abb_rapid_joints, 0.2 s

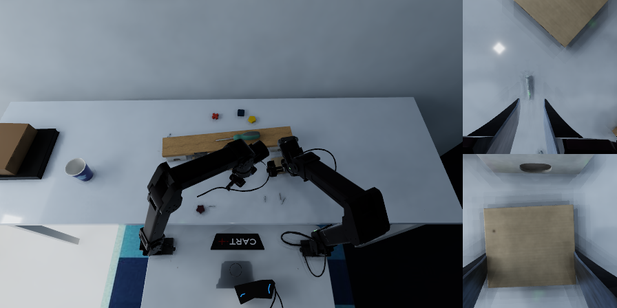R joints 21 83 49 -31 6 12, 303 -194 15, 41 6 -91, 17 -99 1, 80. L joints -57 114 96 -65 -3 -102, 241 -28 46, 11 -4 -99, 73 -68 11, 22. Camera -145 6 933, 49 1 -87, 1 -100 -1
T_ROB_R: MoveAbsJ [21.3,82.9,48.7,-31.2,5.8,11.8], vmax, fine, tool0;
T_ROB_R: g_MoveTo 79.5;
T_ROB_L: MoveAbsJ [-57.2,114.4,96.3,-65.2,-3.3,-102.2], vmax, fine, tool0;
T_ROB_L: g_MoveTo 22.1;

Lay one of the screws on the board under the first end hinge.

T_ROB_R: g_MoveTo 39.0;
T_ROB_L: MoveAbsJ [-57.3,114.6,95.6,-64.4,-3.4,-103.5], vmax, fine, tool0;
T_ROB_L: g_MoveTo 22.2;
